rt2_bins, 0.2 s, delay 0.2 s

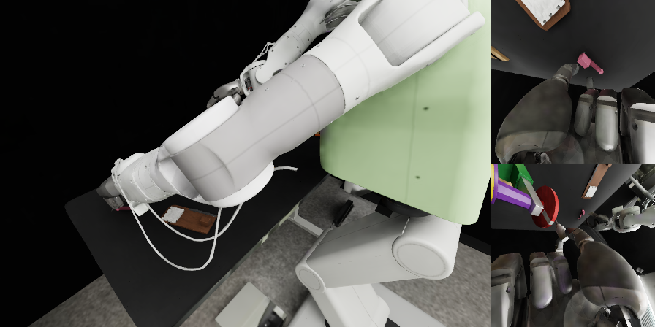R 509 97 221, 6 50 -87, -99 12 0, 15, tips -42 -84 194, -41 -106 195, -24 -79 96, -4 -83 91, 16 -88 80. L 532 444 71, 23 -15 -96, 79 60 10, 29, tips -45 75 197, -44 112 197, -25 76 99, -5 79 94, 14 82 85. Camera -67 610 564, 53 -62 -57, -76 -65 0

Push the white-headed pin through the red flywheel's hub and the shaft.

0 128 128 127 128 128 128 255 128 128 128 128 128 128 128 128 128 128 128 128 128 128 128 128 128 128 128 128 128 170 128 128 128 128 128 128 128 128 128 128 128 128 128 128 128
